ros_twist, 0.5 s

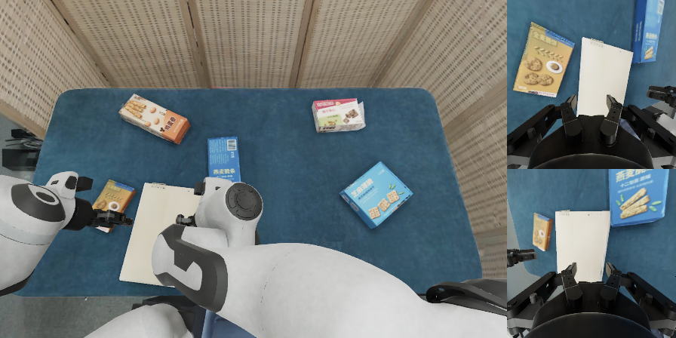R 276 191 105, -5 40 -91, 12 -91 -41, 62. L 256 404 104, 5 -41 -91, 13 -90 41, 62. Camera 178 33 873, 35 4 -94, 14 -99 1

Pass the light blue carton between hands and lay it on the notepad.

right_twist: {linear: {x: 0.000, y: 0.000, z: 0.001}, angular: {x: 0.00, y: 0.00, z: 0.00}}
right_gripper: {position: 0.062}
left_twist: {linear: {x: 0.000, y: 0.000, z: 0.001}, angular: {x: 0.00, y: 0.00, z: 0.00}}
left_gripper: {position: 0.062}
